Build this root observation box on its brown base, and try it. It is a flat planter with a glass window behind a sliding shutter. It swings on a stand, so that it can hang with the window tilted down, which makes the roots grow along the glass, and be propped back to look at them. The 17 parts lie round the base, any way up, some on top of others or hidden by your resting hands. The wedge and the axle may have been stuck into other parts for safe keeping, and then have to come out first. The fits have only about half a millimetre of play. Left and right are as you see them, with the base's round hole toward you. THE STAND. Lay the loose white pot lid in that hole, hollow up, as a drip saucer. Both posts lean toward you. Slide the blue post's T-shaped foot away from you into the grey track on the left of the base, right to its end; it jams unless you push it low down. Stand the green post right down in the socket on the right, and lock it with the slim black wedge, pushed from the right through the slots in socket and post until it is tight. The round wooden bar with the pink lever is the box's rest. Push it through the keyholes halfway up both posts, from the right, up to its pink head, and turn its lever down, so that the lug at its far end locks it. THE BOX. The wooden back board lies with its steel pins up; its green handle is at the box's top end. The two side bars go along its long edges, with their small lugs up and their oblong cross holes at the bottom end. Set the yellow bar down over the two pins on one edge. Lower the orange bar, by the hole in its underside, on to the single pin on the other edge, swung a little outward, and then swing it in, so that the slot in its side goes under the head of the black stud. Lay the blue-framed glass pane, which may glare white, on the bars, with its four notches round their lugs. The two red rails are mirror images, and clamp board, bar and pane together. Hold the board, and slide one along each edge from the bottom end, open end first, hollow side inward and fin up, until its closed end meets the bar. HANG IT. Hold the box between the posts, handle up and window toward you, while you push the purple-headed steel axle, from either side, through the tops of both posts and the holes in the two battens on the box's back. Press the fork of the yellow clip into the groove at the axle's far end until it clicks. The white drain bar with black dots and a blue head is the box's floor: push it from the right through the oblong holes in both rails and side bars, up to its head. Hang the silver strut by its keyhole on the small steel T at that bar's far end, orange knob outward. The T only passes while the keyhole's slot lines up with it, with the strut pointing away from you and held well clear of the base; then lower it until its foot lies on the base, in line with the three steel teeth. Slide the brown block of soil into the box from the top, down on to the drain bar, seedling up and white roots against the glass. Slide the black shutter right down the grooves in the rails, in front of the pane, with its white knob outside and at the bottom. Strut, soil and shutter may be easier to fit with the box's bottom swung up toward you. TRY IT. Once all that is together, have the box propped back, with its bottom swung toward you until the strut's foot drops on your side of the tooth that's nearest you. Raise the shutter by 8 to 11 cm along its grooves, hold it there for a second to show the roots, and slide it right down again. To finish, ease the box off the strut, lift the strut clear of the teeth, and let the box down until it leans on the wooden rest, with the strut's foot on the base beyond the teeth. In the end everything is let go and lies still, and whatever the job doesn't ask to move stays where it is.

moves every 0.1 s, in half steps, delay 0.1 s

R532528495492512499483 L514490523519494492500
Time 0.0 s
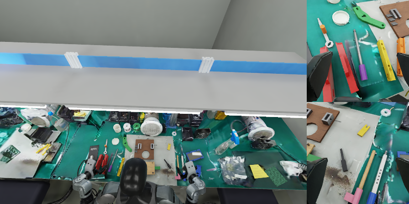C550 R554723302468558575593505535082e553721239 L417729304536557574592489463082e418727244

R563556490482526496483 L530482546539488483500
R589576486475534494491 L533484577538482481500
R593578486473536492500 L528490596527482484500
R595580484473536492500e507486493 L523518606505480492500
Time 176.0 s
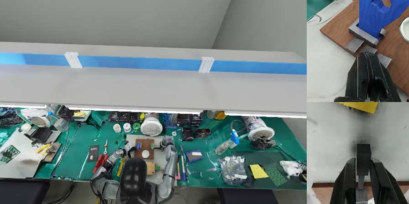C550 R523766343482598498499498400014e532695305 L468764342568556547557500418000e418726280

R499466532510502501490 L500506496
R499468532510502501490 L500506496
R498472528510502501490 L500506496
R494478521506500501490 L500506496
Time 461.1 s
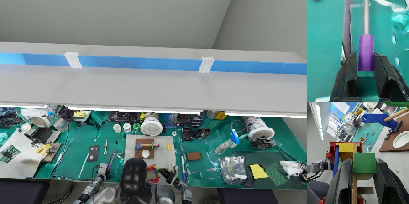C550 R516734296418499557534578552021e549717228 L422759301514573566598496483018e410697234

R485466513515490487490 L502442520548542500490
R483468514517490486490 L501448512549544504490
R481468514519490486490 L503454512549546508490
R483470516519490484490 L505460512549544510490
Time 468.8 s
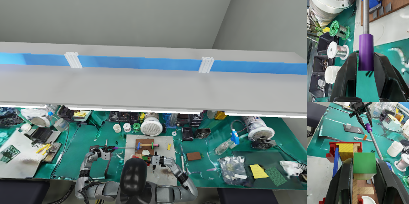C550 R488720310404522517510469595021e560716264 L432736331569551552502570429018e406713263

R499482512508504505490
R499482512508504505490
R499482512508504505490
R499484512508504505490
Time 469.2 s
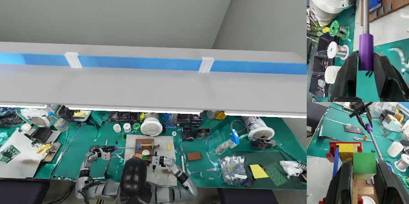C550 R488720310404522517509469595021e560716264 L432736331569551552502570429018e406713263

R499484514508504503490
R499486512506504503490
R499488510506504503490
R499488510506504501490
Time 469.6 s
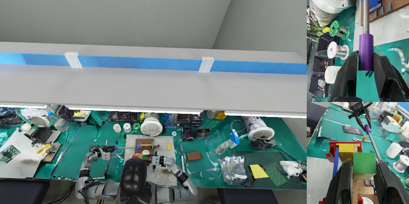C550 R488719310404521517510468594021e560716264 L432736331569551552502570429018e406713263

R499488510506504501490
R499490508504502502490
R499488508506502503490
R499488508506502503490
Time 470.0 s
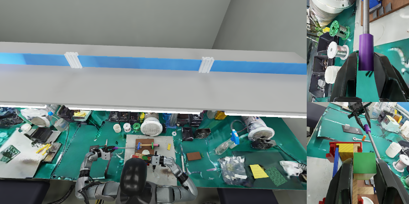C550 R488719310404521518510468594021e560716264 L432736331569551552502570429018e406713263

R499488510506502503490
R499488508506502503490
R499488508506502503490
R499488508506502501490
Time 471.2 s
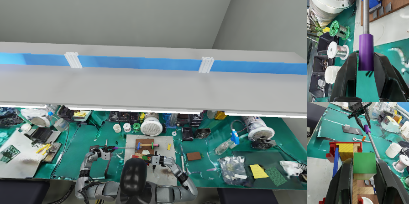C550 R488719311404521518510468594021e560716265 L432736331569551552502570429018e406713263

R499490508506502501490
R499490508506504501490
R501492508
R500494504
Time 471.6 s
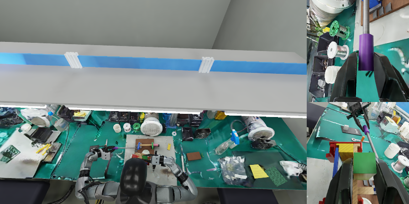C550 R488719311404520518511467594021e560716265 L432736331569551552502570429018e406713263

R500496504
R500496504
R501498510501500494490
R501500514501502488490
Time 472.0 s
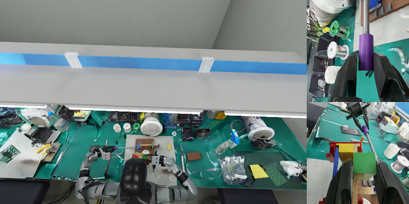C550 R488718311404520519511467594021e560716265 L432736331569551552502570429018e406713263

R500504518500502482490
R499508516496502480490
R499506516498502482490
R501508516496502482490
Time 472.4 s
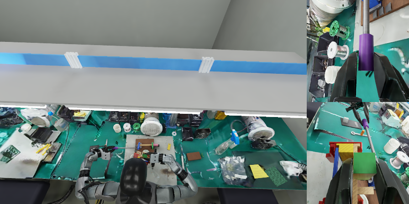C550 R488719314407530518507465593021e561713270 L432736331569551552502570429018e406713263

R501506512499502488490
R501504512499502488490
R501504514499502488490
R501502514501502488490
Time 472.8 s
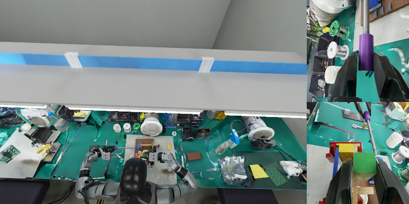C550 R488720315409538518504466594021e560711273 L432736331569551552502570429018e406713263

R503504512499502490490
R505506514499504488490
R503502516501504488490
R503502516501504488490
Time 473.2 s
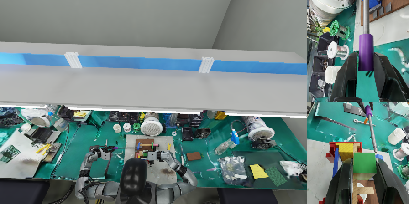C550 R487720316411543517502466594021e560710276 L432736331569551552502570429018e406713263

R503502516499502490490
R505504514499502490490
R506504518501504490490
R504502518501504490490
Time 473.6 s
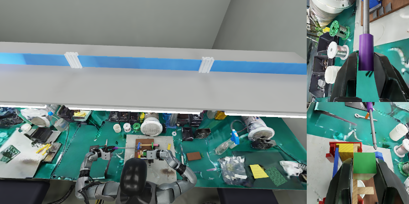C550 R487721317414549517499467594021e560708279 L432736331569551552502570429018e406713263

R506500518503504490490
R506502518501504490490
R506502518501504490490
R506500520503506490490
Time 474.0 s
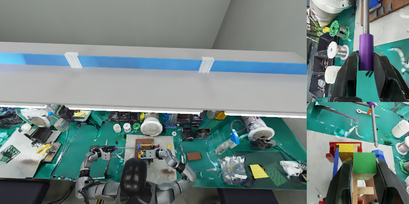C550 R487722318417554515497468595021e559706281 L432736331569551552502570429018e406713263

R505500516503506494490
R505498514504504496490
R503496514504504498490
R503494514506504499490
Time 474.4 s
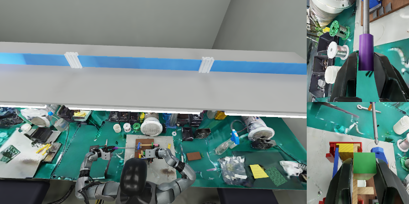C550 R487722319419557515496469595021e558706283 L432736331569551552502570429018e406713263

R503496514506504499490
R503494514506504499490
R503494514506504499490
R503494514504504500490
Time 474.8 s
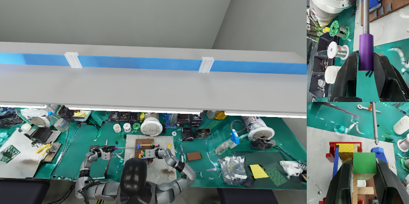C550 R487722319419557516497469595021e558706283 L432736331569551552502570429018e406713263

R503494514504504500490
R503494514504504500490
R505494512506504499490
R503494512506504499490
R503494512506504499490
R503494512
R503496510
R503496510
R503496512
R503498514
R503500516
R503500516
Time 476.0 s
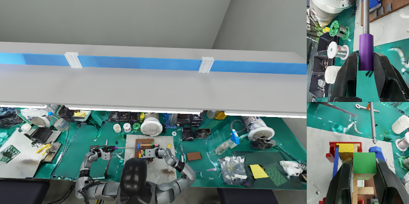C550 R487723320419557517497468595021e558706283 L432736331569551552502570429018e406713263

R503500516
R503500516
R501500516
R501500516
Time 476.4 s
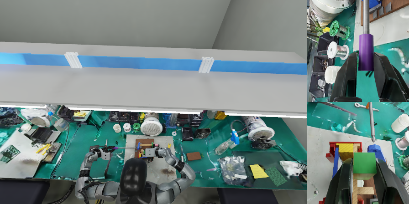C550 R488724321419557517498469595021e558706283 L432736331569551552502570429018e406713263

R501498516
R501498514
R501496512
R501496510
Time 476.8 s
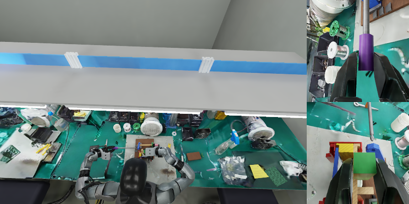C550 R488724322419557517498469595021e557707284 L432736331569551552502570429018e406713263

R503494510
R503494508
R501494508
R501494508
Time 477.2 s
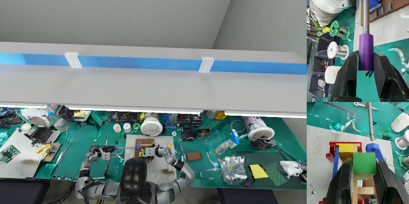C550 R488724322419557517498469595021e557707284 L432736331569551552502570429018e406713263

R503494508
R503494508
R503494508
R503494508
R503494508
R503494508
R503494508
R501494506
R501496506
R500498504
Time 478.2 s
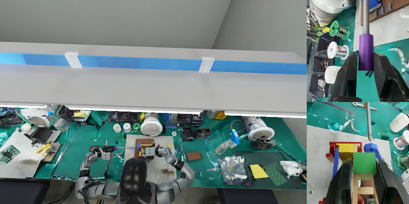C550 R488724323419557518498467594021e557707284 L432736331569551552502570429018e406713263

hold
hold
hold
hold
R502500502
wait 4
R500500504
R501500506
R499500508
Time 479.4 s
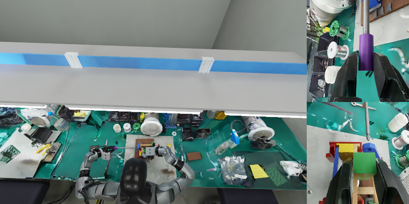C550 R488724324420557519498467594021e557707284 L432736331569551552502570429018e406713263

R496500504
R496502504
R496504504
R497502506
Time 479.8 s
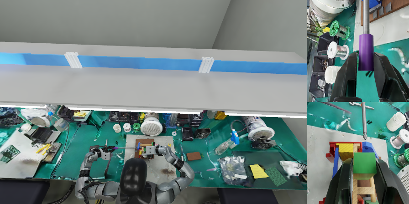C550 R488723326420556519499467594021e557707285 L432736331569551552502570429018e406713263

R496502504
R496502502
R496502500
R496500498
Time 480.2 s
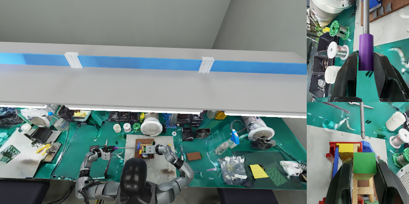C550 R488724327420556519499467594021e556707285 L432736331569551552502570429018e406713263

R496502498
R496500496
R496500496
R498500496
R498500496
R498500496
R498500496
R498502498
hold
hold
R498500498
R498500496
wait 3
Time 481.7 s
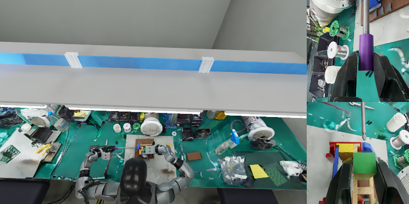C550 R488724326420556518498466594021e556707285 L432736331569551552502570429018e406713263

hold
L502500500
L506500499500502498490
L508500499
L510500499
L510500499500502496490
L510500499
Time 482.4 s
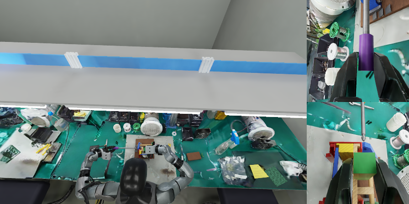C550 R488724326420557519498466594021e556707285 L433736331570550551502570429018e406713263

L508500499
L506500499
hold
hold
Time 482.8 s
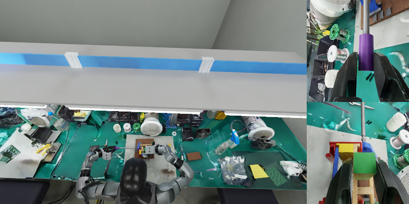C550 R488724326420557519498466594021e556707285 L434736331570550551502570429018e406713263

hold
L502502500
L504500500
L506500499
L506500499
L504502500
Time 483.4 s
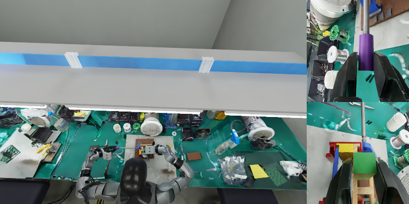C550 R488724326420557519498466594021e556707285 L435736331571549551502570429018e406713263

L504502500
L504502500
L506504499498500500490
L506504499
